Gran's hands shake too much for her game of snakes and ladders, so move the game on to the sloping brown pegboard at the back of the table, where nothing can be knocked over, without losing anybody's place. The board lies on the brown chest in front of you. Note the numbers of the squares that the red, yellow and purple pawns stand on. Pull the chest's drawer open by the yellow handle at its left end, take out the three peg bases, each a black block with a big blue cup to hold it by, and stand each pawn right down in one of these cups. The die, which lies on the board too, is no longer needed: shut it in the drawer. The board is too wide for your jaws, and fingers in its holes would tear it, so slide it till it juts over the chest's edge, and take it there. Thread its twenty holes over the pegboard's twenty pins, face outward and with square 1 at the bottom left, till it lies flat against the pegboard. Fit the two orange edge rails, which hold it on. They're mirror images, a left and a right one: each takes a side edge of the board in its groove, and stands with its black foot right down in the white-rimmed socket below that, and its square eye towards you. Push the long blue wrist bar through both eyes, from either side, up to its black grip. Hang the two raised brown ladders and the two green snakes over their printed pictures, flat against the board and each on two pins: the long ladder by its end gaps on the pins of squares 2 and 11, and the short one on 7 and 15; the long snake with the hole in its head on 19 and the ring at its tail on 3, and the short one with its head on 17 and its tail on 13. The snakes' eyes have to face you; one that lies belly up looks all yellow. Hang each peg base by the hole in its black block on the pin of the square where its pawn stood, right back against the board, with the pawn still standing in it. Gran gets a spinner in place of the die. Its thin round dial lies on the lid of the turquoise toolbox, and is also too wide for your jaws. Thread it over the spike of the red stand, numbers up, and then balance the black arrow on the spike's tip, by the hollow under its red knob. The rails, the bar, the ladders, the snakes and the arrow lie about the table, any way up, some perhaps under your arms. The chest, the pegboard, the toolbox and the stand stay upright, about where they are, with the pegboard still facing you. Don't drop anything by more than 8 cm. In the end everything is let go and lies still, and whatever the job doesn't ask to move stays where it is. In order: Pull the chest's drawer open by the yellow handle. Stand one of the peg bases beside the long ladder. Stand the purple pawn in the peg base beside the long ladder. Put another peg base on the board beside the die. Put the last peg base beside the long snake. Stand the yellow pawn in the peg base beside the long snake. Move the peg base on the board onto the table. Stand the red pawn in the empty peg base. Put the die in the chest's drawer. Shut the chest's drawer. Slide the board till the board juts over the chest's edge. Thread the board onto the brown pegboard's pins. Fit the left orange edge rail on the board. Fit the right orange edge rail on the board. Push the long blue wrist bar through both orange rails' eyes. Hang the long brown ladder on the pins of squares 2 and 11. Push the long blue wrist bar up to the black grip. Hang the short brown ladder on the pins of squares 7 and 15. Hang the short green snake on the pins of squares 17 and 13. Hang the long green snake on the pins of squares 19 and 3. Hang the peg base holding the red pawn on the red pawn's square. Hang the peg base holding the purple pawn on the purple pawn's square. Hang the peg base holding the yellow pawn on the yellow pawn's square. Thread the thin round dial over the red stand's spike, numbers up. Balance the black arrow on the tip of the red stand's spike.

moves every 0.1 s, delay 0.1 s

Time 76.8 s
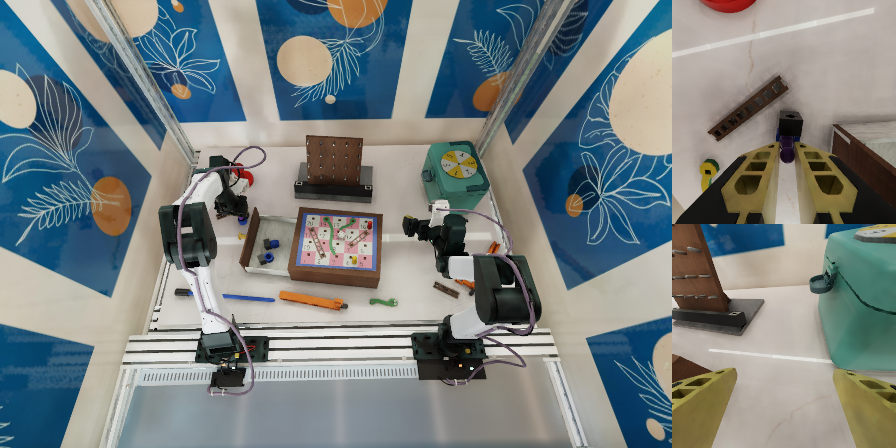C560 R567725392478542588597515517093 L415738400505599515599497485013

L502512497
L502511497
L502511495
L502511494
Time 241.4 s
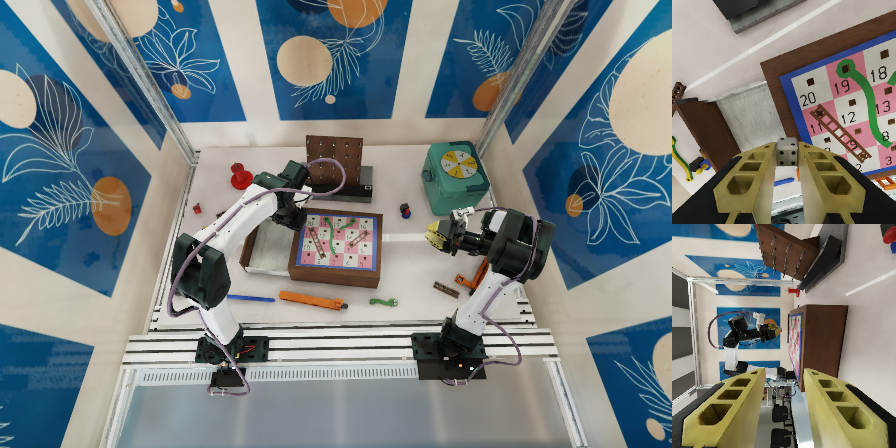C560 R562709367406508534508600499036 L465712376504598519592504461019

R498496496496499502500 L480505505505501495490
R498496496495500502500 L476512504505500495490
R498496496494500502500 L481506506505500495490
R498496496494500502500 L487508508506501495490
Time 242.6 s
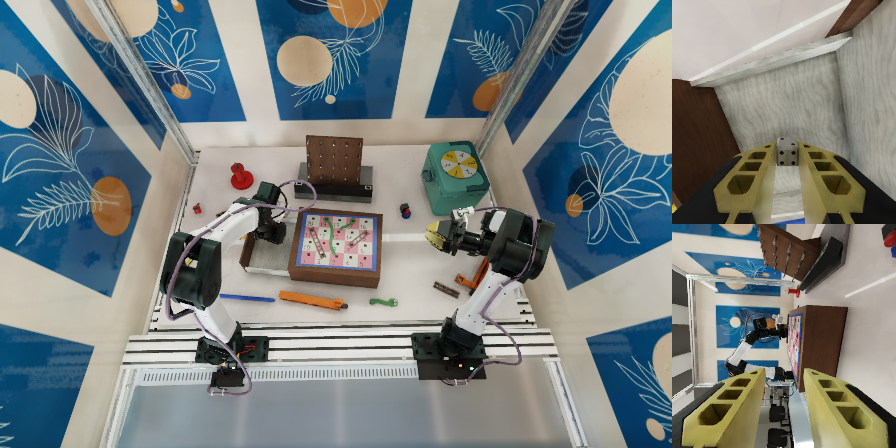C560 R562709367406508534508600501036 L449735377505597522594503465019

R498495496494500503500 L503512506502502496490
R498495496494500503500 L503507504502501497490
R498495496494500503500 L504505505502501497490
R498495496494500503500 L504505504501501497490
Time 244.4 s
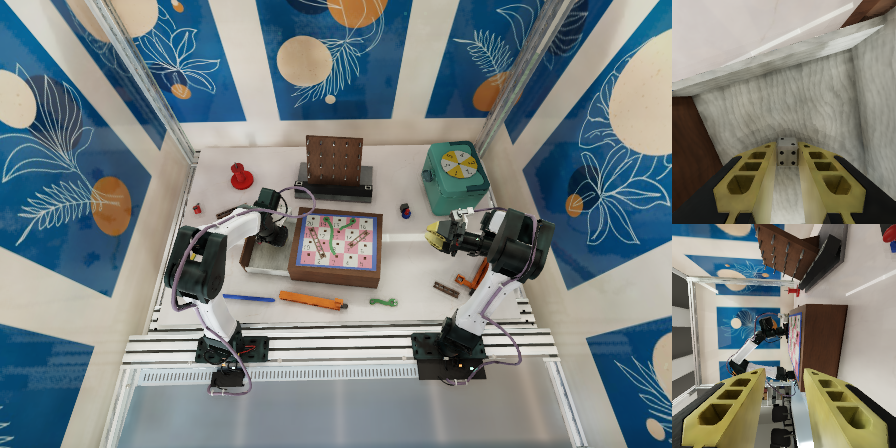C560 R562709367406508534508600499036 L449742379507597524593502464019

R499495497496499502500 L502502499
R499495497496500502500 L501502498
R499495497496500502500 L501502498
R499495497496500502500 L501502498499501500530
R499495497496499502500 L501502498499501500530
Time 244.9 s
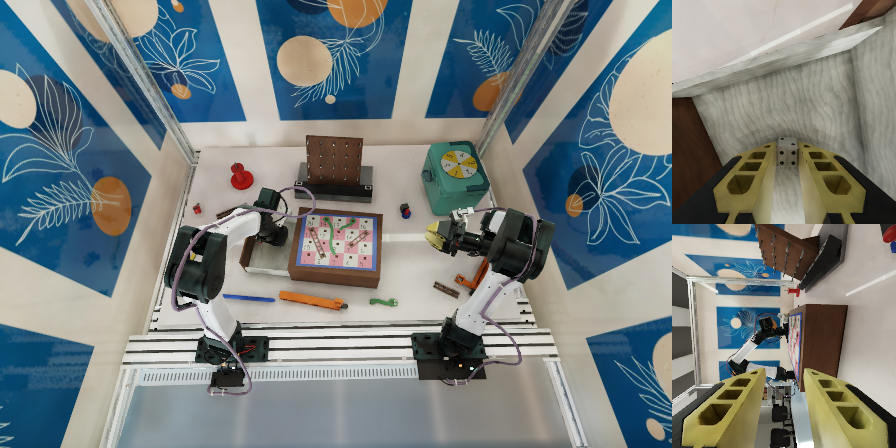C560 R562709367406508534508600499036 L449742379508597524593502464022

R499495497496500502500 L501502498499501500524
R499495497496500502500 L501498499
R499495497496500502500 L501498499
R499495497496500502500 L501498499
R499495497496500502500 L500485497
R499495497496500502500 L499473494
R499495497496500502500 L495454492501502499500
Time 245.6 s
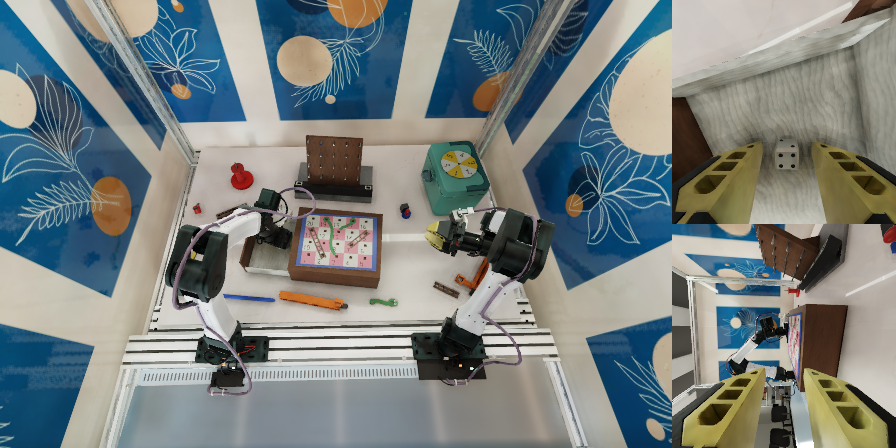C560 R562709367406508534508600499036 L449743379508597524593501464048

R499495497496500502500 L492435492502504498500
R499495498496500502500 L485422498506510495488
R499495498496500502500 L478421500508516494488
R499495498496500502500 L473438496506521493484
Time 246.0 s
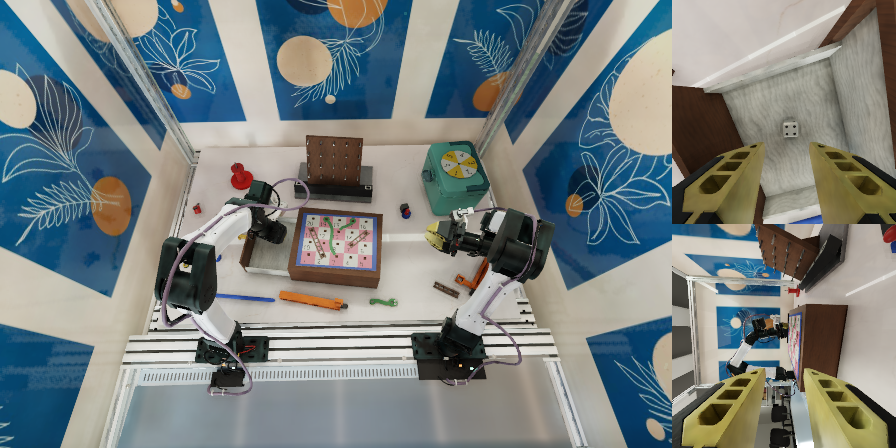C560 R562709367406507534508600499036 L446728378512596526591500460040

R499495498496500502500 L474452492505525493490
R499495498496500502500 L478467491505528492487
R499495498496500502500 L481473493508530491491
R499495498496500502500 L483479497510531490487
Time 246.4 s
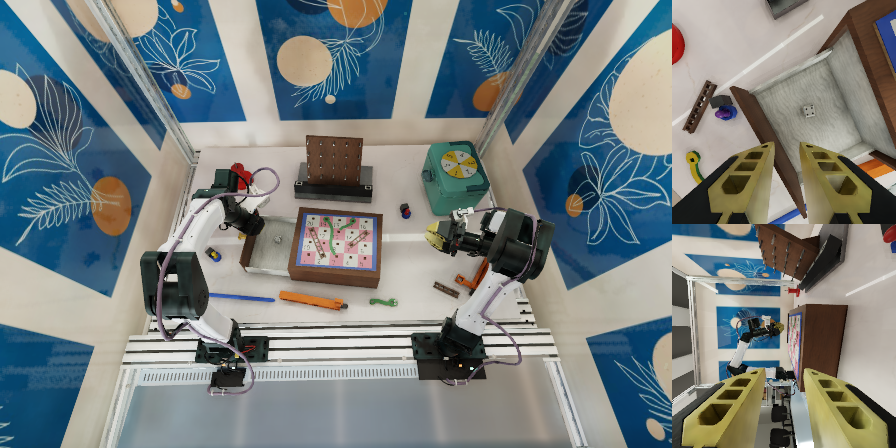C560 R562709367406507534508600499036 L435718379523593527582496443022

R499495498495500502500 L483484500511532490491
R499495498495500502500 L484492502510532489492
R499495498495500502500 L485499501509532489500
R499496498495500502500 L486502500509531489500
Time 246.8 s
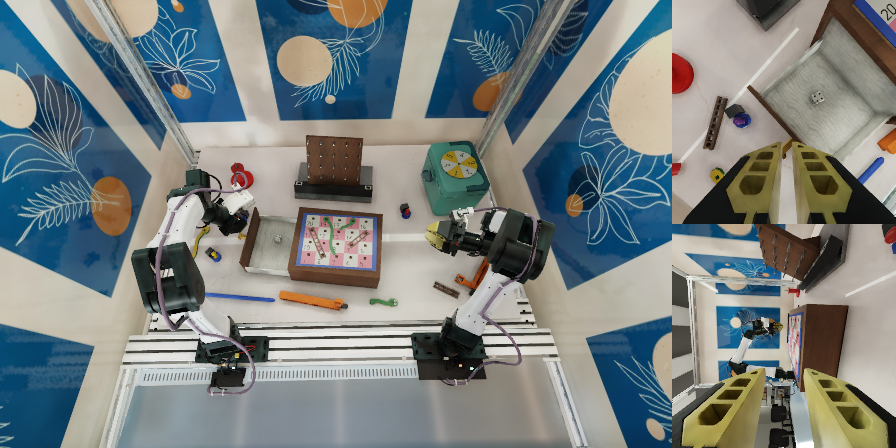C560 R562709367406508534508600500036 L426718380538589527565496424007

R499497498495500502500 L486502499510531488500
R499497498495500502500 L490504499511530488500
R499497498495500502500 L493506498510530488500
R499497498494500502500 L509510495508523490500
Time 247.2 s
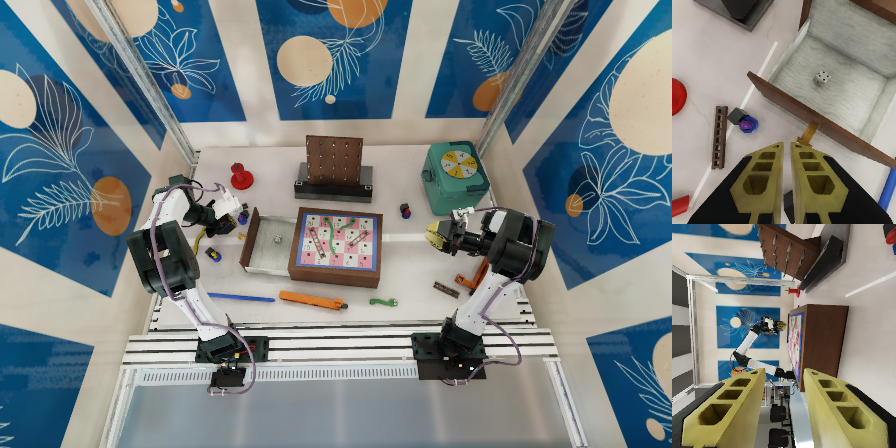C560 R562709367406508534508600500036 L418724381552583521541498409005

R499497498494500503500 L523512493506517491500
R499498498495500502500 L535506491503510493500
R499498498494500503500 L540503492501506495500
R499498498494500503500 L544497494501503496500
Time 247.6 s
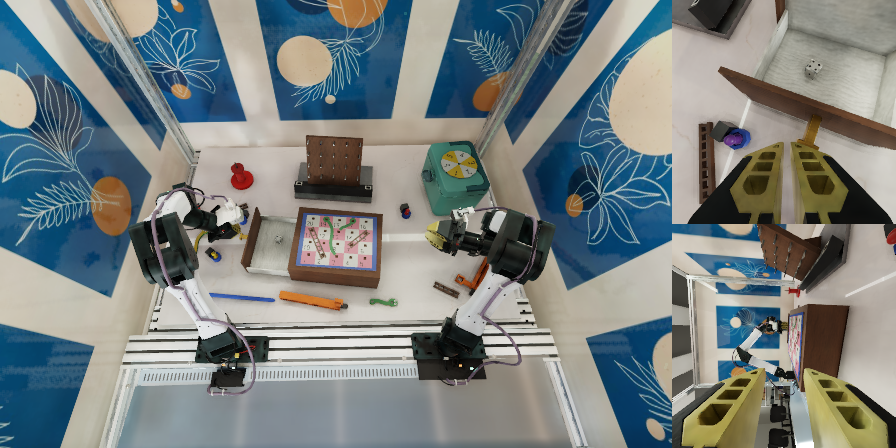C560 R562709367406508534508600500036 L422731380559579517526501403005

R499498498494500503500 L544492492499500497500
R499498498494500503500 L542485494500498497500
R499498498494500503500 L541481498501497497500
R499498498494500503500 L541482498501496497500
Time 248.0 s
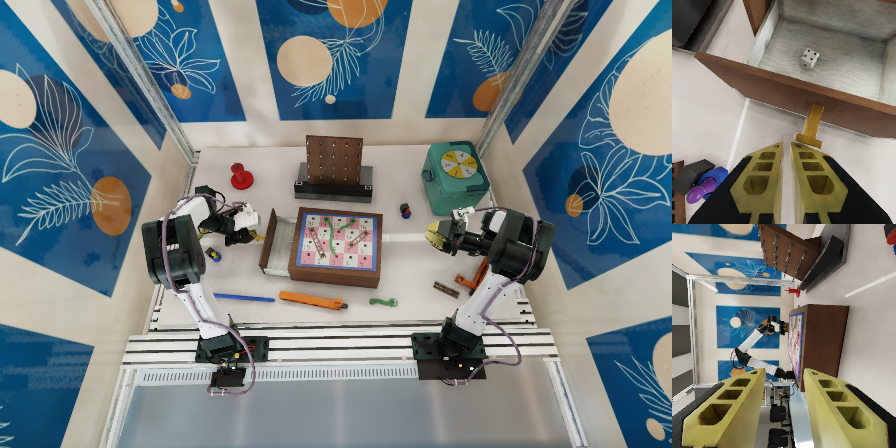C560 R562709367406508534508600501036 L435734378560579514521501402005

R499498498494500503500 L541483498500496497500
R499498498494500503500 L538483498500496497500
R499498498494500503500 L535483498500496497500
R499498498493500503500 L528484499500496497500
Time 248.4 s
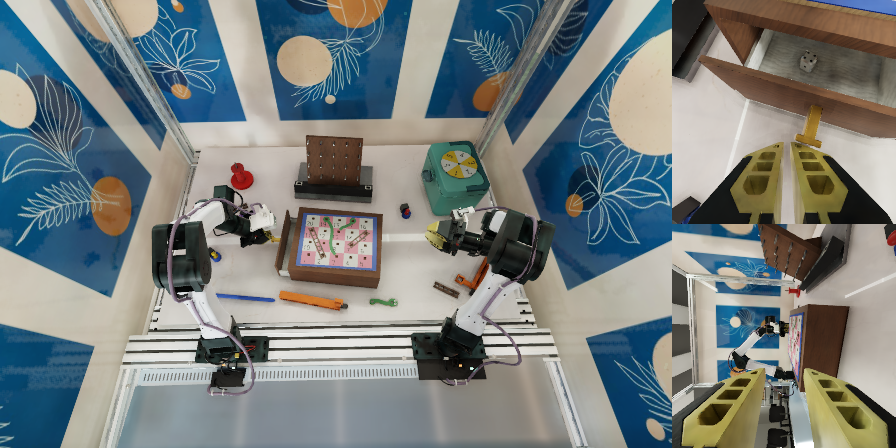C560 R562709367406508534509600501036 L445734377561578514521501402005

R499498498493500503500 L523484499500496498500
R499498498493500503500 L520485499501496498500
R499498498493500503500 L519485499501497499500
R499498498493500503500 L514485499
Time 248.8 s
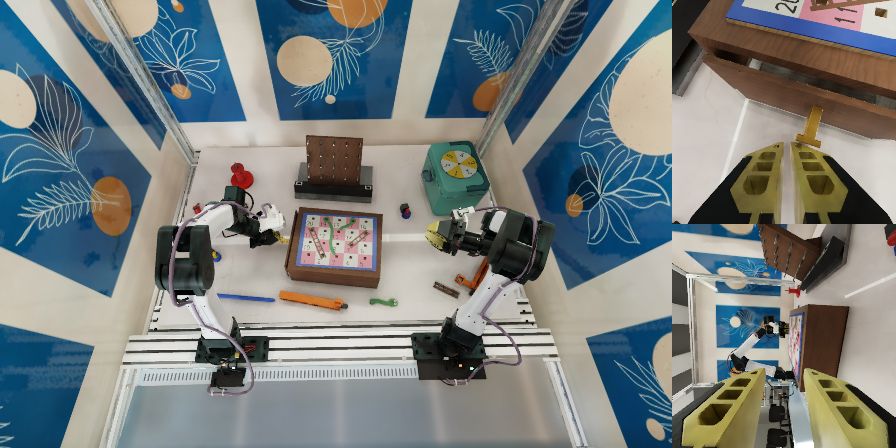C560 R562709367406508534509600501036 L453733376561578514523500403005

R499498498493500503500 L513485499
R499498498494500503500 L512486499
R499498498494500503500 L513486499
R499498498494500503500 L514485499
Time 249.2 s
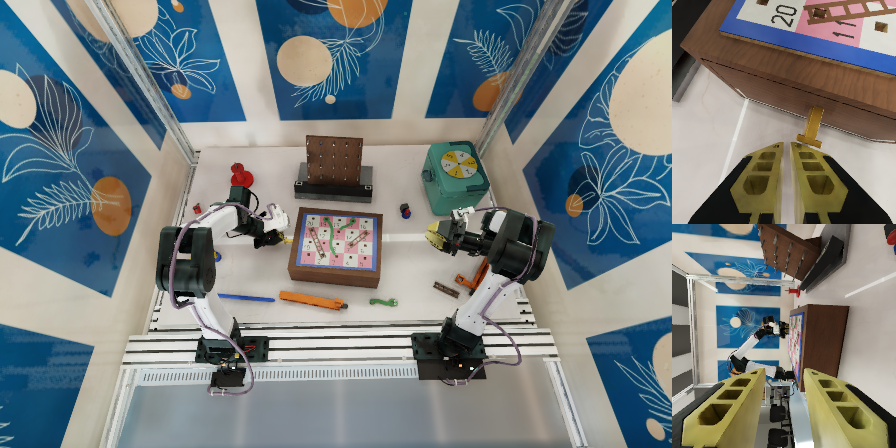C560 R562709367406508534508600501036 L456733376561578514524500403005

R499498498494500503500 L517485498
R499498498494500503500 L520485497501500497500
R499498498494500503500 L520485496501500496500
R499498498494500503500 L519484495501501495500
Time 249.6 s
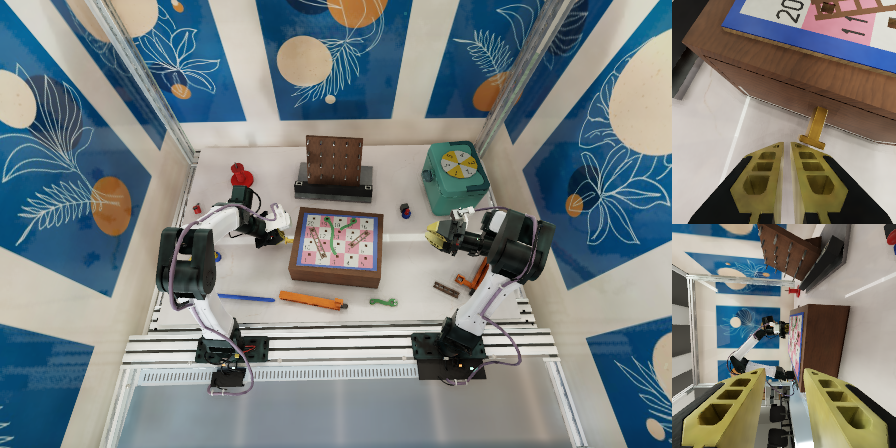C560 R562709367406508534508600501036 L456734377558580516526501403005

R499498498494500503500 L517484495500501495500
R499498498494500503500 L516484494500501495500
R499497498494500502500 L515484495500501495500
R499496498495500502500 L516484495500502495500
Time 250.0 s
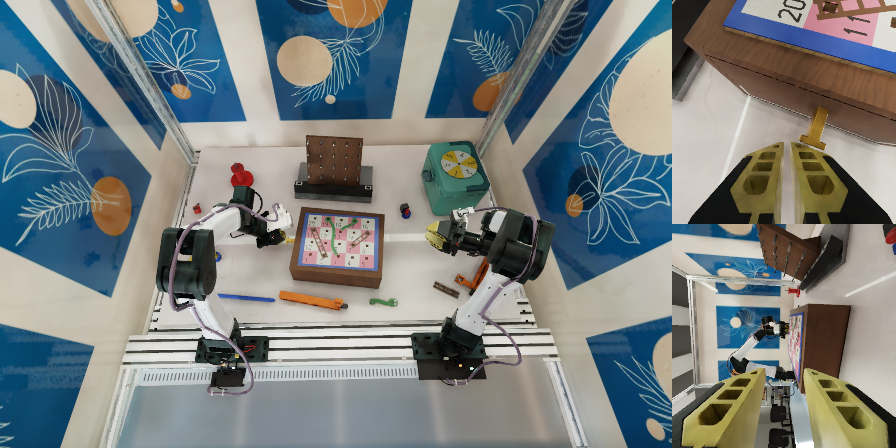C560 R562709367406508534508600500036 L457734377558580517526501404005

R499496498495500502500 L516484495501502495500
R499496498496499502500 L516484495501502495500
R499496498496499502500 L516484495501502495500
R499496498496500502500 L516484494501502495500
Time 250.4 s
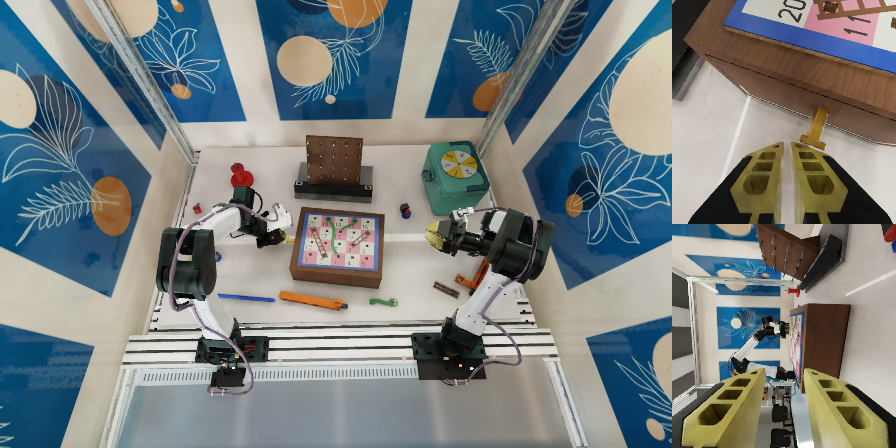C560 R562709367406508534508600499036 L457734377558580517526501404005

R499494498496500502500 L516484495501502495500
R499494497496500502500 L514485495500502495500
R499494497496500502500 L512486496500501495500
R499494498496500502500 L511486496500501495500
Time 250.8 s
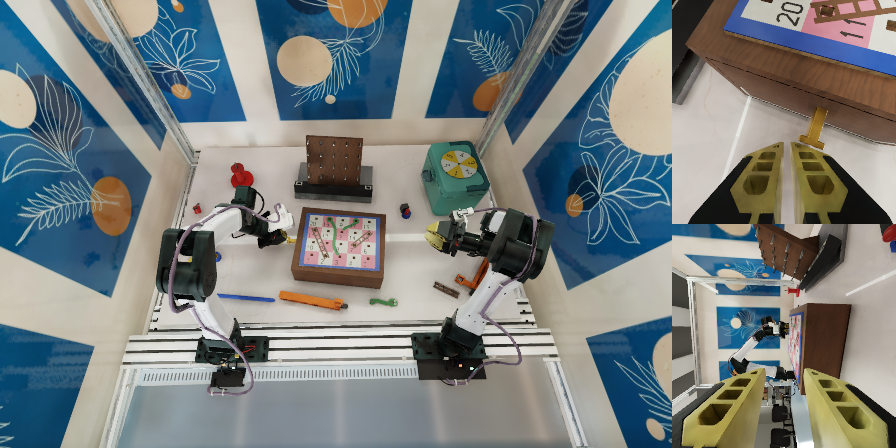C560 R562710367406507534508600499036 L458733376558580517526502403005

R499494497496500502500 L511486496500501495500
R499494497496500502500 L511486496500501495500
R499494497496500502500 L511486496500501495500
R499494498496500502500 L511487496500501495500
R499494498496500502500 L511487496500502495500
R499494498496500502500 L511486496500502495500
R499494498496500502500 L511486496500502495500
R499494498496500502500 L511486496500502495500
R494499488496496496500 L503478497500502495500
R490505478495492490500 L496470498500502495500
R490513473496491483500 L493457500499498496500
R494523477501491476500 L491448502497494498500
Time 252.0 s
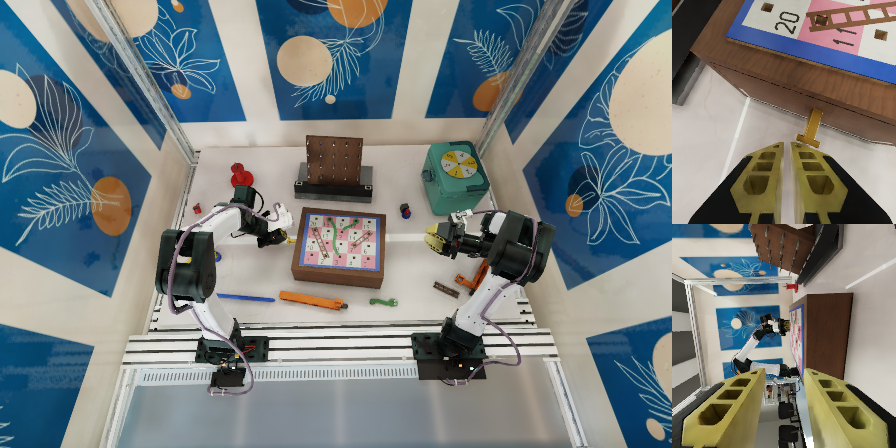C560 R560708363405511531508599490036 L459730376559579516525500403005

R500533489505495472500 L496452502494488502511
R505538500506498471500 L499462500489482505511
R510537511508504472500 L503474497485477507519
R514533520510508474500 L505481498484475509513
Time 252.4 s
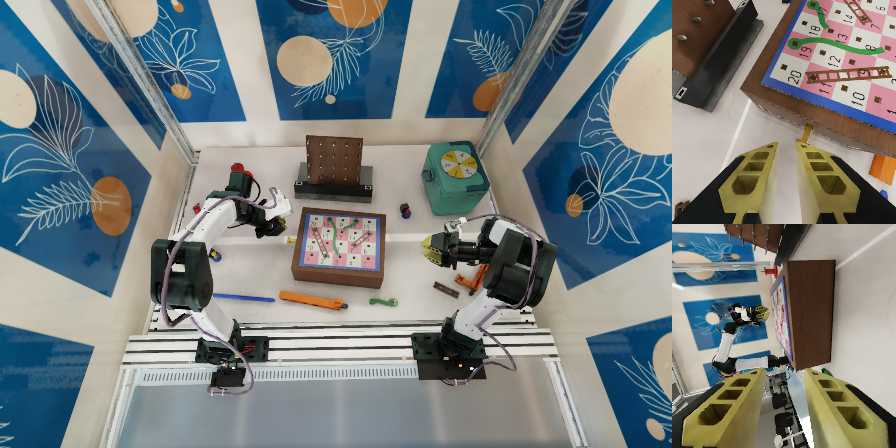C560 R558713354407529523526595483036 L460717378559578518533498406018

R515525528512512477500 L504483500484473511519
R516518535513514481500 L502482504486472512513
R516509540515516486500 L501482505487471513519
R515501543516517490500 L500485505487471513513
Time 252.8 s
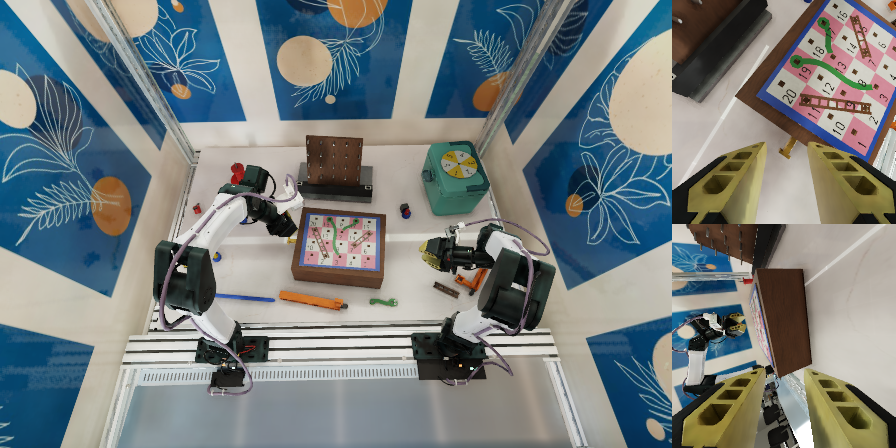C560 R559719353414542528537590478036 L466713377553583517548487413040

R512492542518517495500 L500488505486470513519
R509485542519516499500 L499492505485470513513
R506477539520514503500 L499497506484470514518
R503470537521511507500 L499499504484470514512
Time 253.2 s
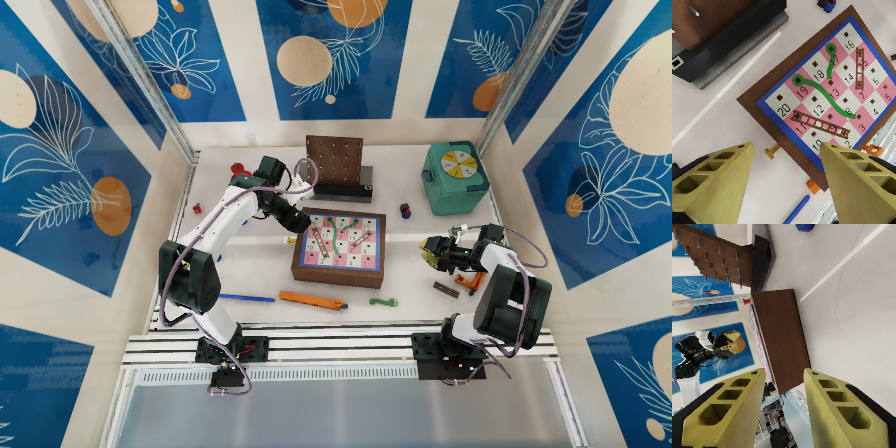C560 R560722357420545540535589470036 L472707377544588517566482427064

R499462531522508510500 L499499504484471515515
R496456526523505512500 L498497503485471515510
R497459523523502508500 L498497504485471515505
R500464521523500503500 L497499502485471515500
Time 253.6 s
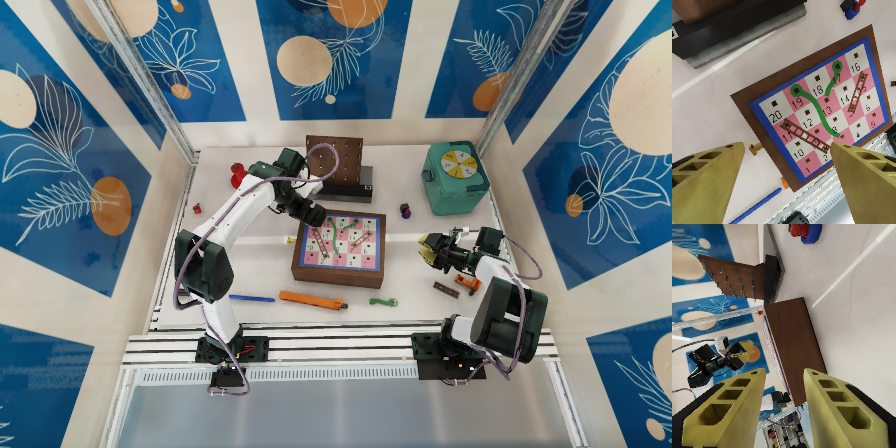C560 R558719360421534551518592466036 L479705379533594512583478449084

R502469520522499499500 L497500501485471516500
R502473517522498497500 L497502500485472516500
R501476515521498496500 L496510499486473516500
R501477515521498495500 L493516499487476515500
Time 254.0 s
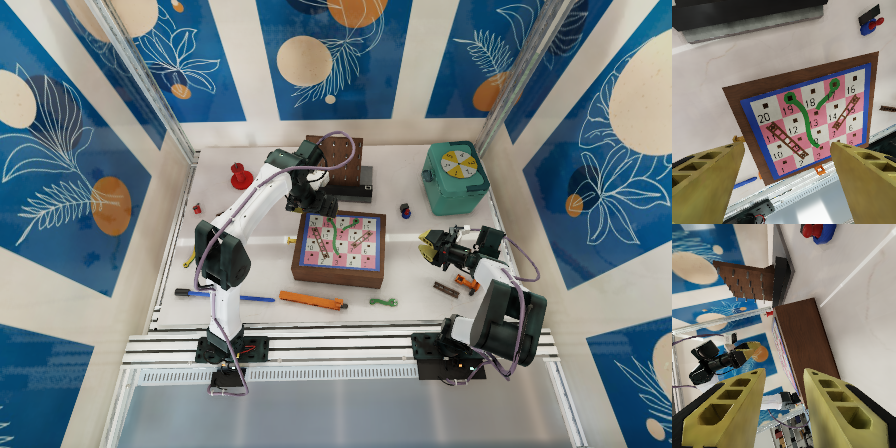C560 R558716362420530553513593467036 L485703380525597506593478472085

R502478515521498495500 L488517498489481514500
R502478514521498494500 L485516500493487512500
R502478514521498494500 L483514502497491510500
R502478514521498494500 L483513503499494509500
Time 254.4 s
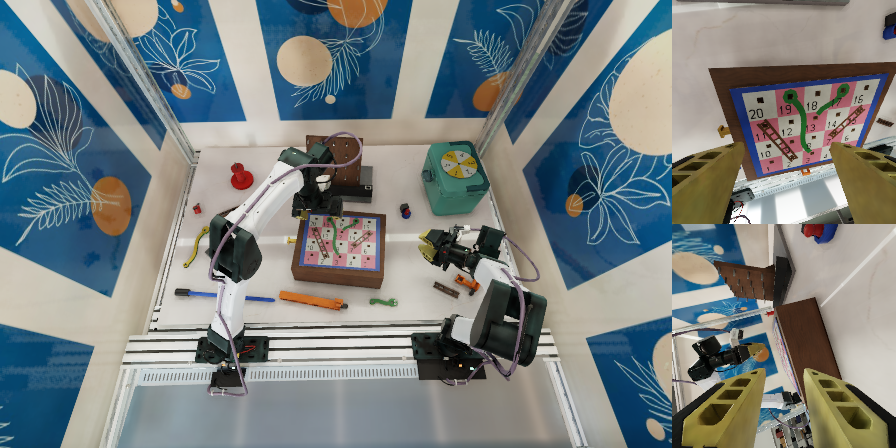C560 R558716362420529553512593466036 L487708379519598499597481488085

R502478514521498494500 L483516503500496509500
R502478514521498494500 L484516505501497509500
R502479515521498494500 L486514507502497508500
R503482514519499495500 L487512509503497507500
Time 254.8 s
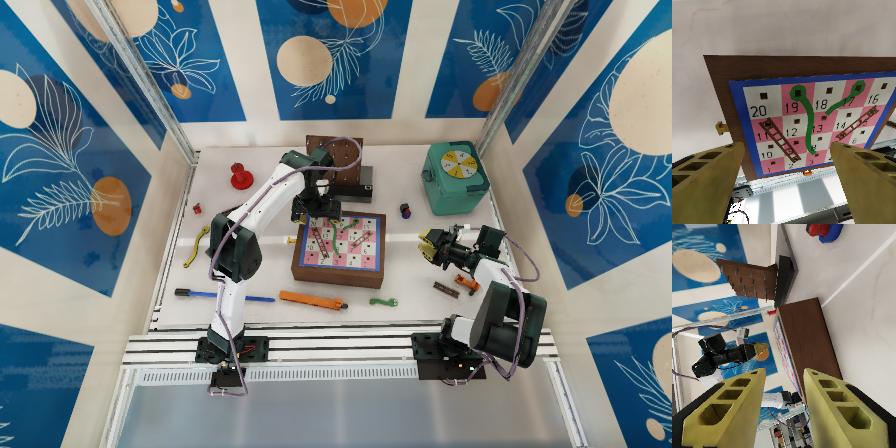C560 R558715362420528553513594469036 L486711377517598495598483490085

R504485513517500495500 L487510508503498507500
R504487512515500495500 L487507508503498507500
R504487512515500495500 L487504508503498507500
R504488512515500495500 L487504507503498507500
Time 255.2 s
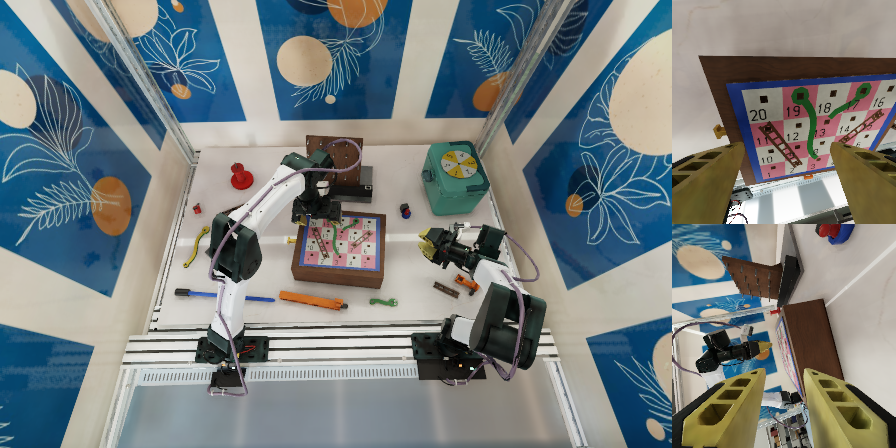C560 R557714363420527553513595472036 L486713377517598495598483491085

R504488512514500495500 L487504507503498507500
R504488512514500495500 L487504507503498507500
R504488512514500495500 L486504507503498507500
R504488512514500495500 L486504507503498507500
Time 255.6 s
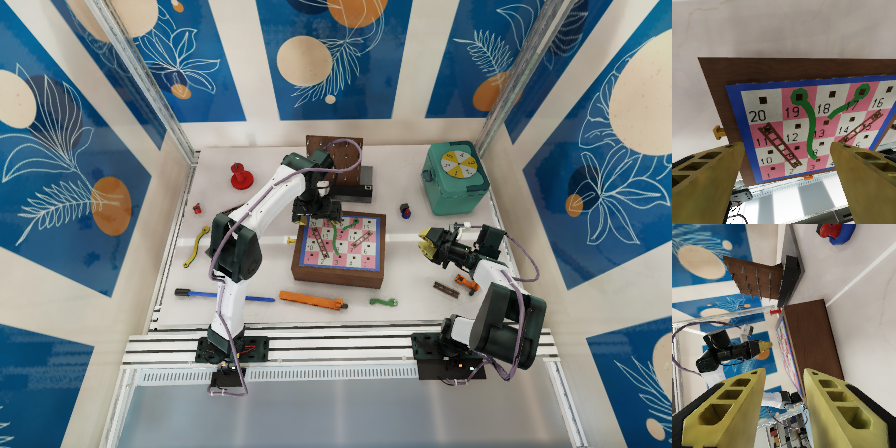C560 R557714363420526553513595473036 L486713377517598496598483491085

R504488512514500495500 L486503506503498507500
R504488512514500495500 L486503507503498507500
R504488512514500495500 L486502507503498507500
R504489511513500495500 L486502507503498507500
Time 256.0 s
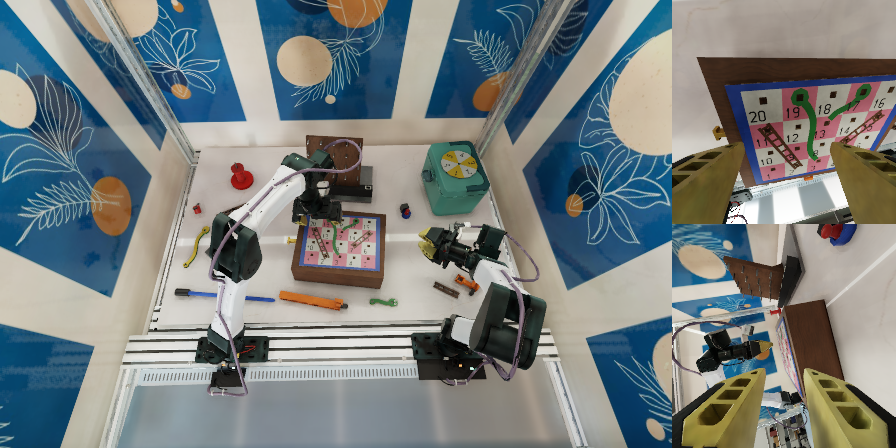C560 R558713363420526553513596474036 L486713377517598496598483491085

R504490510512500495500 L486502507503498507500
R503491509511500496500 L486502507503498507500
R503491509510500496500 L486502506503498507500
R503492508510500496500 L487502506502498506500
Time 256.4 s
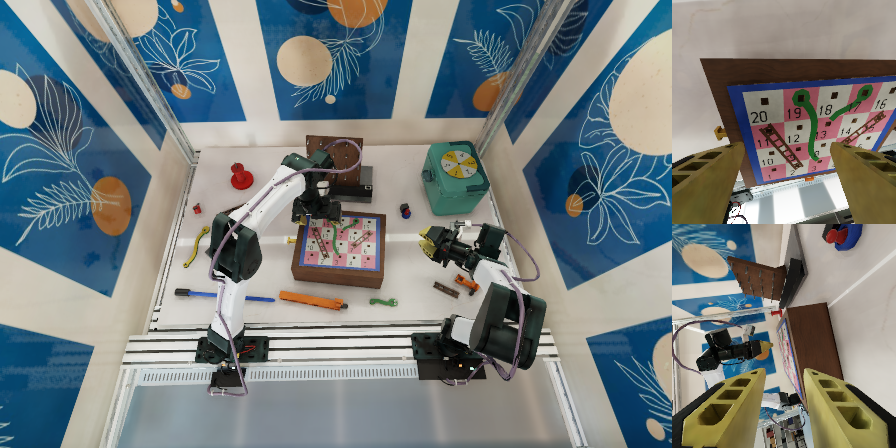C560 R558713364420525554514596476036 L485714378516599496598484491085

R503492508510500496500 L490501505501498504500
R503492508510500496500 L491501504501498504500
R503492508509500496500 L493501504501498503500
R503493507509500496500 L493501504501498503500
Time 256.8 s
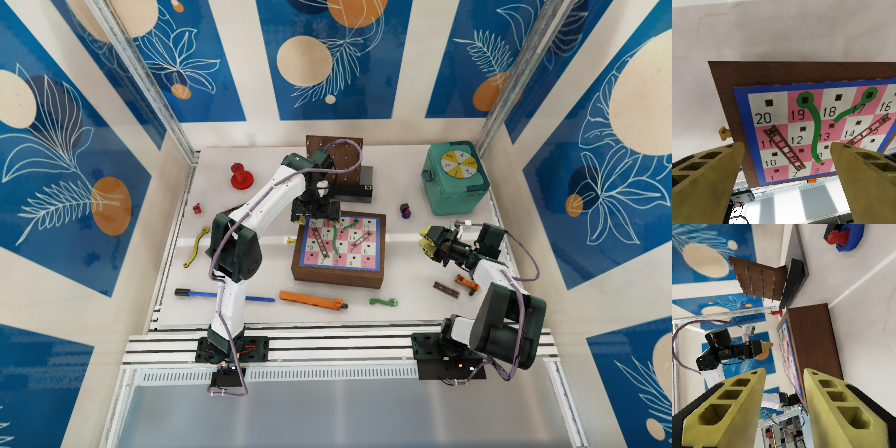C560 R558712364420525554514596477036 L485714378514599497599486490085

R503492507509500496500 L493501504501498503500
R503492507509500496500 L493501504501498503500
R503493507509500496500 L493501504501498503500
R503493507509500496500 L493501504501499503500
R503493507509500496500 L493501504501499503500
R503493507509500496500 L494501503
R503493508509500496500 L495501502
R503493507509500497500 L495501502
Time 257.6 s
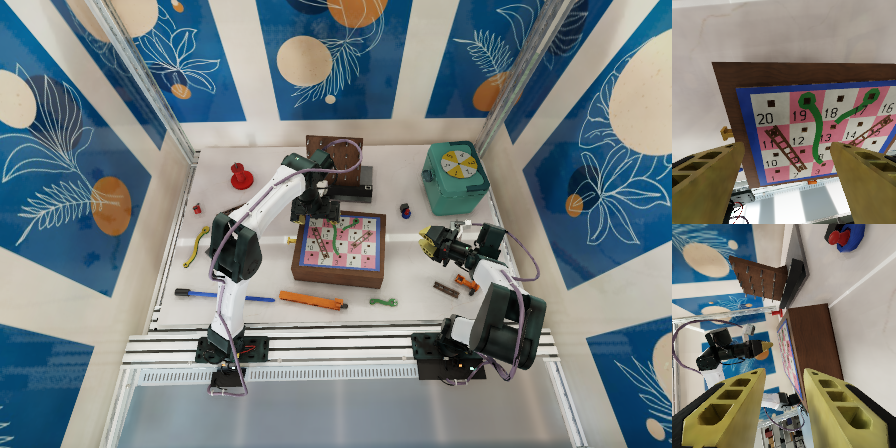C560 R558712364420525554515596477036 L484714378513599498599487491085

R503494506508500497500 L496501502
R502495505506500497500 L496501502
R502496505505500498500 L495501502
R502496504505500498500 L495501502
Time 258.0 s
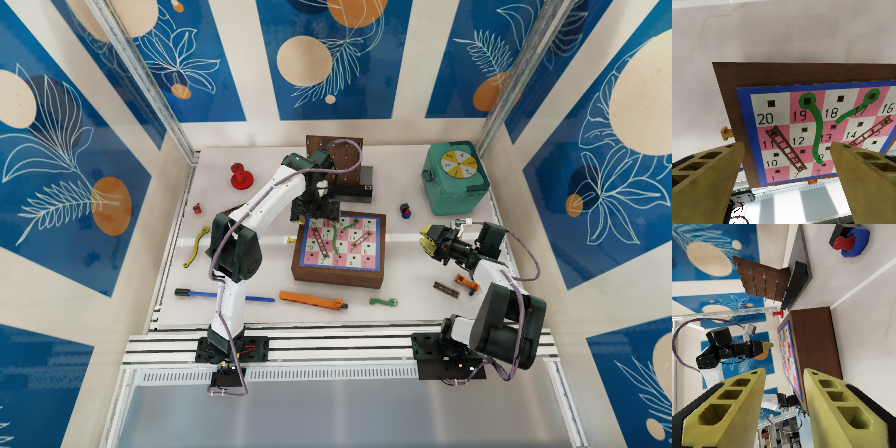C560 R558712365420524555516597480036 L484714378513599498599487491085

R502496504505500498500 L495501502
R502496504505500498500 L496501502
R502496504505500498500 L495501502
R502496504505500498500 L496501502
R502496504505500498500 L497501501
R501497503504500498500 L497501501
R501498502 L497501501
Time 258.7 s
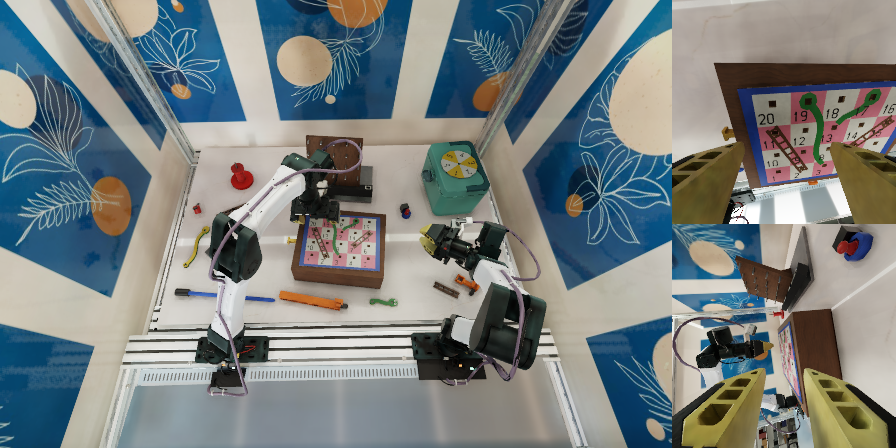C560 R558711365420524556516597482036 L484714379513599498599487491085

R501499502 L497501501
L497501501
L496506501
L495512502500499501500
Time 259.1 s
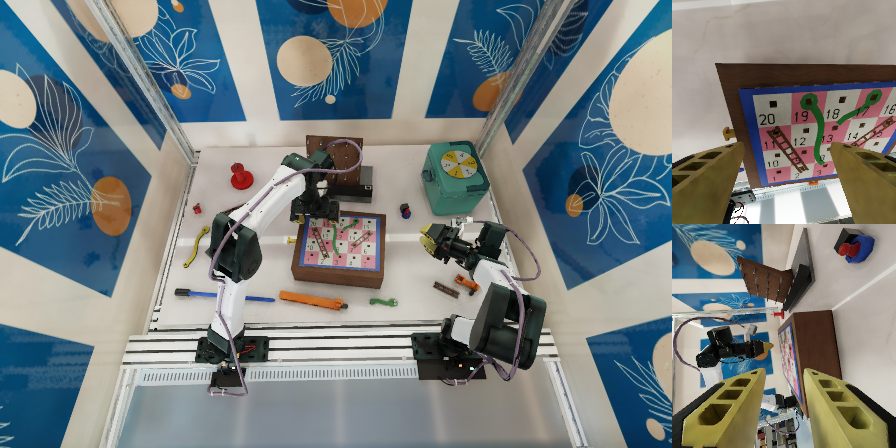C560 R558711366420523556517597483036 L484714379512599498599488491085

L495512501
L496511503
L497508505
L497507505
